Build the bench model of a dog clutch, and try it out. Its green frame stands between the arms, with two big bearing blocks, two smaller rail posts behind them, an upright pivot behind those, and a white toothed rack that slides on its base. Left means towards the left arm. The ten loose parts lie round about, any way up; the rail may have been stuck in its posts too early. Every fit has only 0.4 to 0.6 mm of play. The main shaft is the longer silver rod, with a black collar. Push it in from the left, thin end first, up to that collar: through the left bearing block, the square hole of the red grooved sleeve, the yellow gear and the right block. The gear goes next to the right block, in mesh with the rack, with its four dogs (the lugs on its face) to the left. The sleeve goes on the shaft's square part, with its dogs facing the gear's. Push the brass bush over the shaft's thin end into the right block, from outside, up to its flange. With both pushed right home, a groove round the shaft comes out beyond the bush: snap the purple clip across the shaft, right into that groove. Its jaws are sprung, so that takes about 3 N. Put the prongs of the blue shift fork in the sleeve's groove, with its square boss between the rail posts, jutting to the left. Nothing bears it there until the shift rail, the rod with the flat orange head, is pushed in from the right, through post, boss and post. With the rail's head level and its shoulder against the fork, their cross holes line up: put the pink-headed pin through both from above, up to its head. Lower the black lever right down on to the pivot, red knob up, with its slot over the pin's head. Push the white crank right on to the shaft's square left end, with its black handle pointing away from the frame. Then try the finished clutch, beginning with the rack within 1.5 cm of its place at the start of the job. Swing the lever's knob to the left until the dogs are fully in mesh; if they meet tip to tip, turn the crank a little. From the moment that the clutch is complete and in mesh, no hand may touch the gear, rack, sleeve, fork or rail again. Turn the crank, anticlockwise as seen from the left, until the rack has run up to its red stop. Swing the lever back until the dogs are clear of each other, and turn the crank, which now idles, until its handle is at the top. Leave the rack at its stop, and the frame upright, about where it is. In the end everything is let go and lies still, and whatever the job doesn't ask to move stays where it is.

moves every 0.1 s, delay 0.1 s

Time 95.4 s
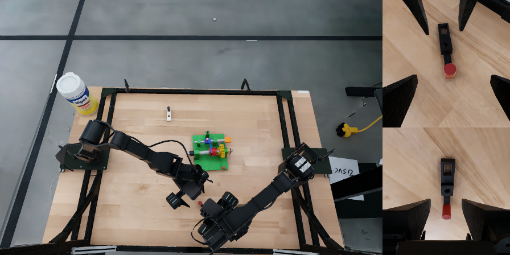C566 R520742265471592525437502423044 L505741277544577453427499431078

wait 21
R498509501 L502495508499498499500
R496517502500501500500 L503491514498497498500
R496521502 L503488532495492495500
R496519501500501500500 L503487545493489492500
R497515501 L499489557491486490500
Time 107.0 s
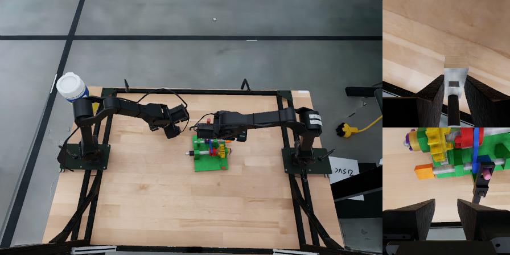C566 R533725345506592538401502510031 L477745372517586548409532475020

L517495472487481469490
L516495470485482470490
L515495469483483471490
L513494469480484471490
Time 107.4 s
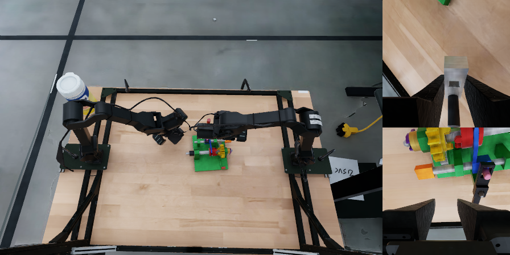C566 R533725345506592538401502510031 L484743360540582540439557445020

L511493469479484472490
L509493467477486474490
L507492466475487474490
L504493466472488476490
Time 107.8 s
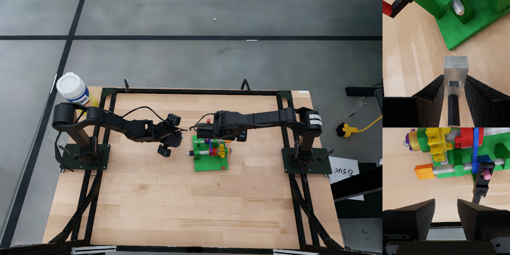C566 R533725345506592538401502510031 L487741347561574528475552418020

L503493466471489477490
L500496467471491479490
L498499467470493480490
L499504472474495485490
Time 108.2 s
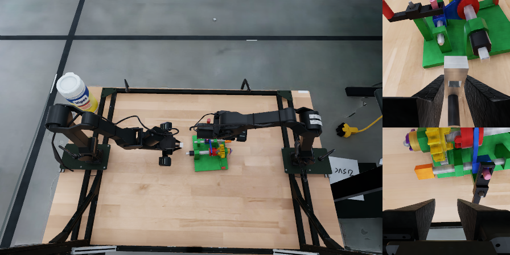C566 R533725345506592538401502510031 L488739334579561513502519402020

L501508478478497488490
L507506487487499493490
L512503494493499496490
L510500498497500499490
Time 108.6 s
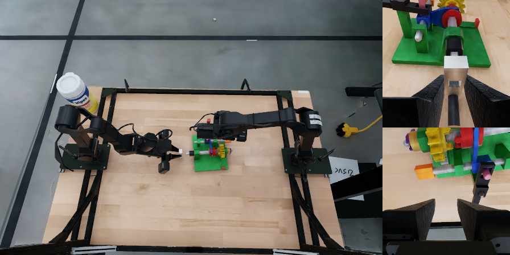C566 R533725345506592538401502510031 L489741326586551502507492401020

L504500500
hold
hold
hold
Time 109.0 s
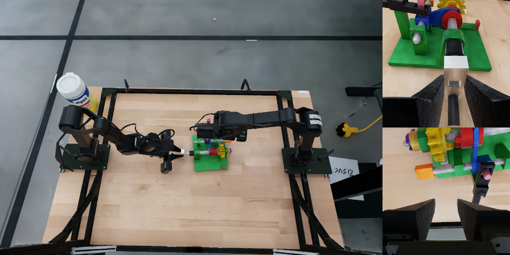C566 R533725345506592538401502510031 L490741326586551502508491401020

hold
L503500500500500500507
L506500499
L507500500
L507500501
L507499501
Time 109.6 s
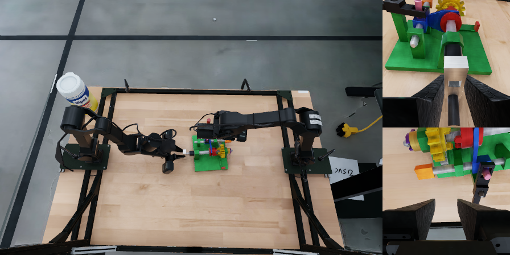C566 R533725345506592538401502510031 L492742326586551502507491401020

L509499501
L509500500
L508499501
L505499501
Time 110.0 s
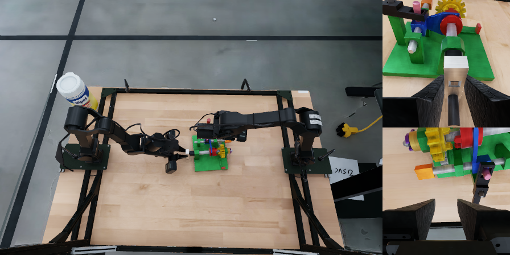C566 R533725345506592538401502510031 L496742326586551502507491401020

hold
hold
L502498500
L502498500
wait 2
R499494502498495499500 L501499501500499499514
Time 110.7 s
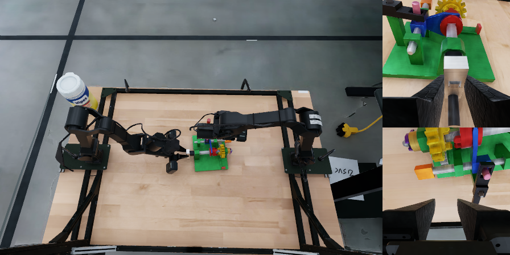C566 R533725345506592538401502510031 L496742326586551502507491401020

R498490503496490498500 L501499501500499499512
R494487506494479496500 L496494500499500500508
R491487508492471496500 L491488501
R489491511492464497500 L483495499502500501500
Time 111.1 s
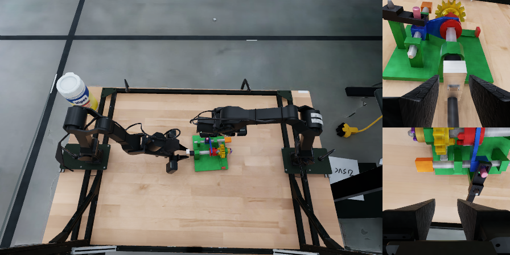C566 R532722347502595532401506491031 L496740326586551502507490401031

R489496512493462498500 L478505496505500502500
R488500513495461500500 L484520496507500503500
R488501513496460501500 L493529497507500503500
R488503515499460503500 L502524499504500501500
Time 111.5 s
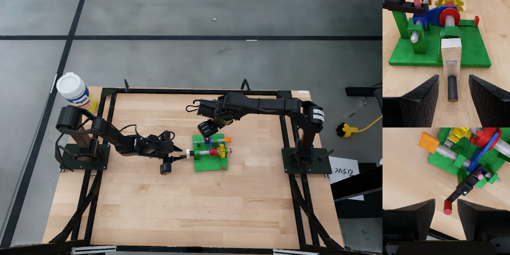C566 R527720352490598519419503441031 L489743325585553504507497400031

R489504515501461505500 L507514500
R489504515503462506500 L506506501500499500477
R490504516504462507500 L502502500500499500477
R490512514505468507500 L500500501500500500486
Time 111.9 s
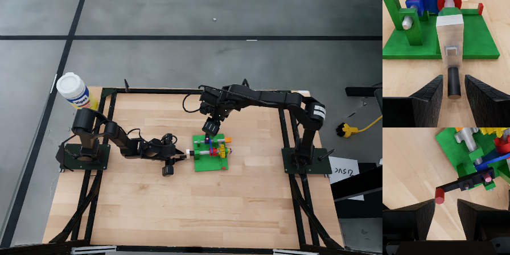C566 R523722359475596509461498408031 L491748325585553506507500400018

R491521511505475506500
R494522506503487503500
R496519503501494501500
R497509500500499500481 L499500499500500500505
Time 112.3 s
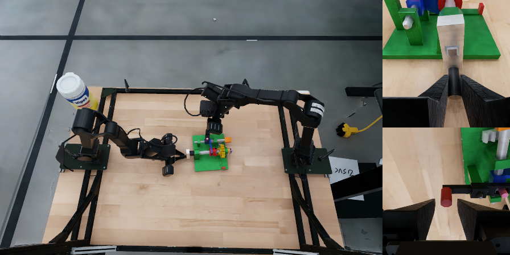C566 R520730363466594504489501401031 L491748326585553506507499400013

R499503500500500500481
R500499500500500501488
hold
hold
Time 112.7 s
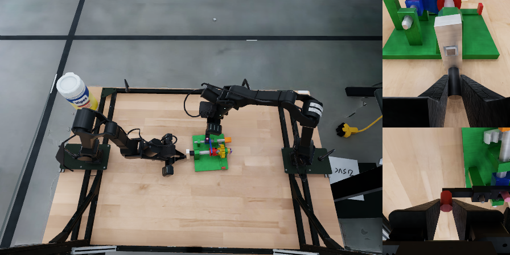C566 R519731363466594504489500401016 L491748325585553506507500400013

hold
R500500500500500500507
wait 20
R498500500501495500500
R496500499501489500500
R492500499501483500500
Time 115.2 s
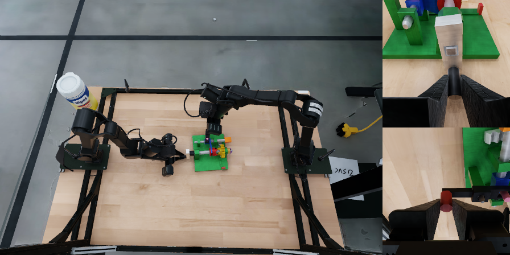C566 R519731363465594503493501400016 L491748325585553506507500400013

R491501498501480499500
R491500498501479499500
R491500497501479499500
R494500498500484500500
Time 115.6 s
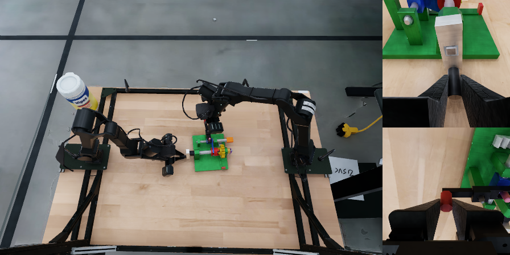C566 R515731363466594494521501402016 L491748325585553506507500400013

R496500498500489500500
R498501499500495500500
hold
hold
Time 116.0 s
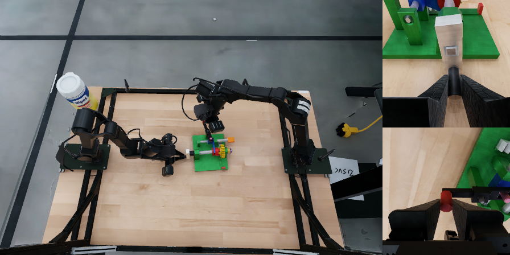C566 R514731362467594489533501406016 L491748325585553506507500400013

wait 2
R500501500500502500500 L502498496
R502501500499504500500 L503498491
R502501500499505500500 L504494489
R502500501500505500500 L502492487
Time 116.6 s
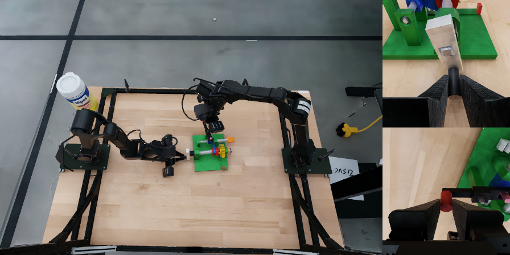C566 R514731362466594490531501405016 L491748324584554507508500400013

L502489488
L502487491
L501486494
L501484497
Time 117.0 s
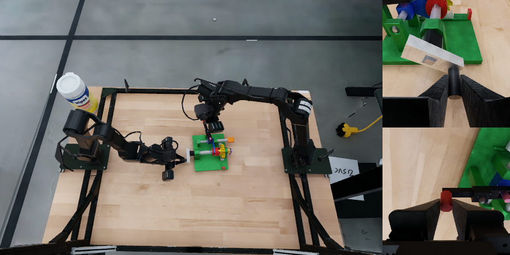C566 R514731362466594491528501404016 L492744320584554506507500400013

L501483499
L500484502
L500486505
L500488507
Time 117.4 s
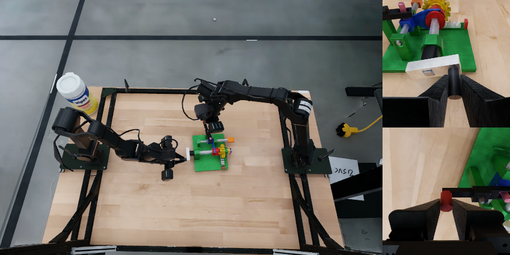C566 R514731362466594491528501404016 L492739319584554506507500400013

L500493505
L501496502
L501498501
hold
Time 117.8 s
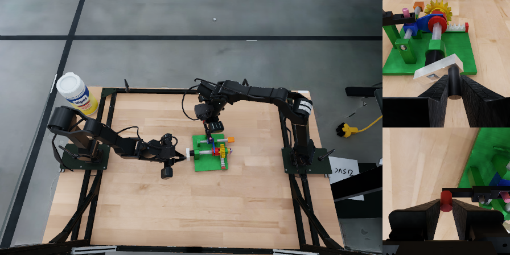C566 R514731362466594491528501404016 L491737320584554505506499400013

L501498501
L501498501
L501498501
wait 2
L501502499
L502505496
L501507495
L501508496
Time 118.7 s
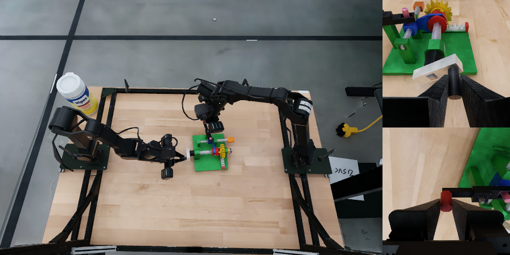C566 R514731362466594491528501404016 L492737320584554506507500400013

R501499500500504500500 L501506497
R503500501499510500500 L501503499
R506500502499516500500
R508500502499520500500
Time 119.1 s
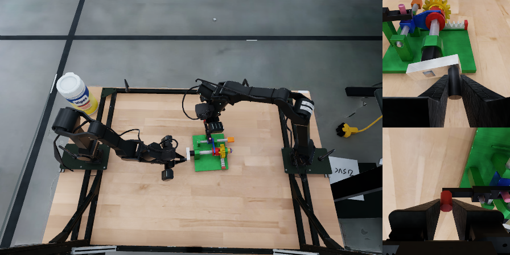C566 R516731363466594494519501402016 L492739319584553506507500400013

R509500501499521501500
R509500501499521501500
R506501500500516500500
R504500499500511500500
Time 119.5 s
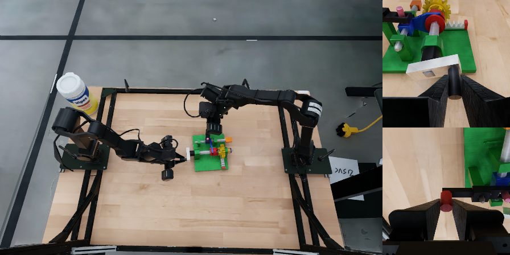C566 R519731363466594504491500400016 L492739319584553506507500400013

R502499500500505500500
hold
hold
hold
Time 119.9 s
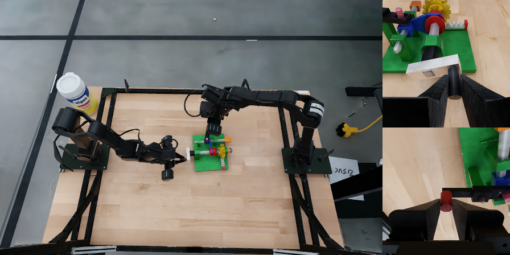C566 R520731363466594506483501401016 L492739319584553506507500400013

hold
L500495502
L499489505
L499488510
L499489514
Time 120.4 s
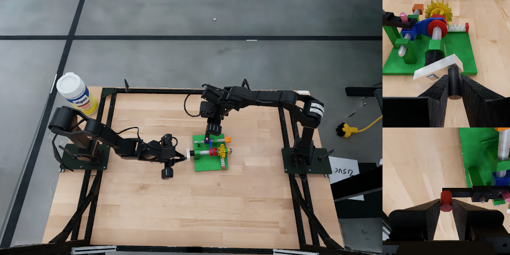C566 R520731363466594506483501401016 L492736321584553506507500400013

L499493514
L499496514
L500499507
L500501502
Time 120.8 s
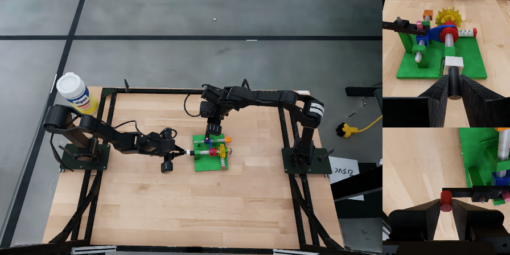C566 R520731363466594506483501401016 L491733326584553506507499400013

L500501498
L500501498
L500501498
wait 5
R500500500500500500514 L500501500500500500514
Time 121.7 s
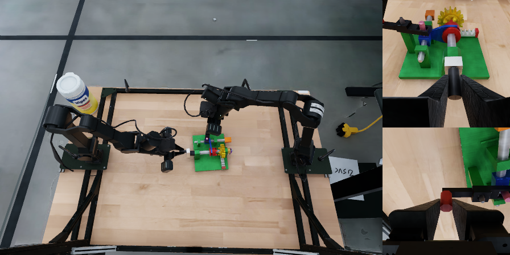C566 R520731363466594506484501401016 L491733327584553506507500400013

R500500500500500501512 L500500500500500500512
R502492499500500500508 L495494499500500501508
R504485499 L491487499
R510471497500500500528 L483474498500500500531
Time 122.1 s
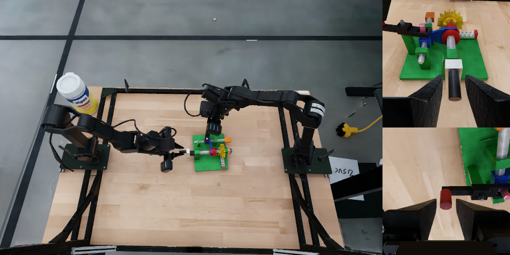C566 R520729363466594506484501401027 L491731326584553506507500400024

R516461495500500500528 L478463498500500500531
R521463492500500500522 L475465499500500501524
R523470491500500500508 L476470499500500501508
R518480493 L482479499
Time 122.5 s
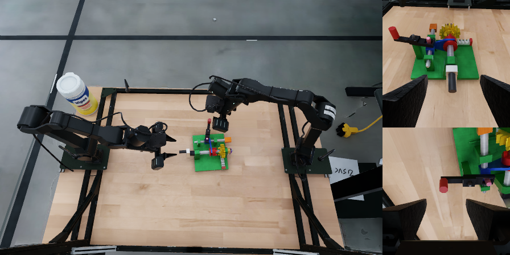C566 R526715361466594506484501401057 L483718326584553506507500400057

R513487495 L487487500
R506495497 L494495500
R502499499 L498499500
hold
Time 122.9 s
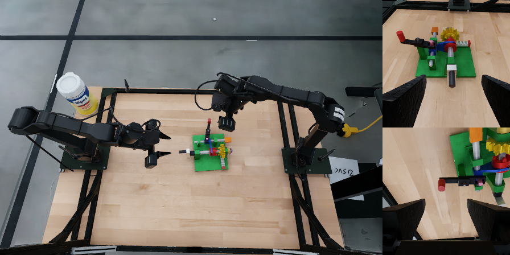C566 R530710359466594506484501401059 L479713326584553506507500400059

hold
hold
hold
hold
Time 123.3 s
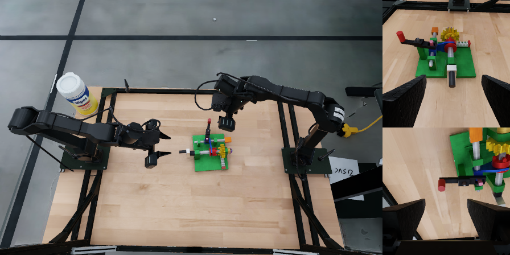C566 R530710359466594506484501401059 L479713326584553506507500400059

hold
hold
hold
hold
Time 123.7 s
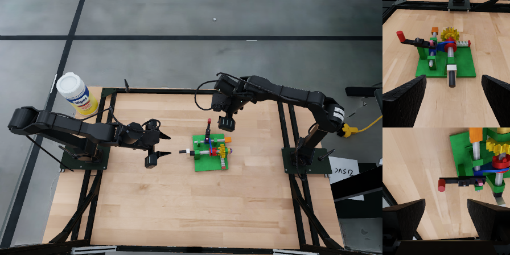C566 R530710359466594506484501401059 L479713326584553506507500400059

hold
hold
hold
hold
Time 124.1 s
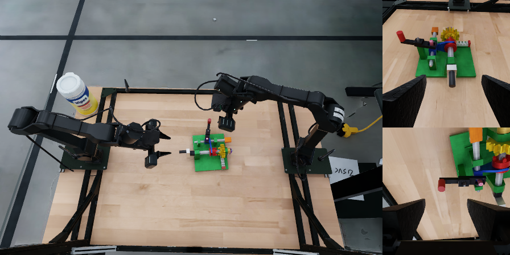C566 R530710359466594506484501401059 L479713326584553506507500400059

done
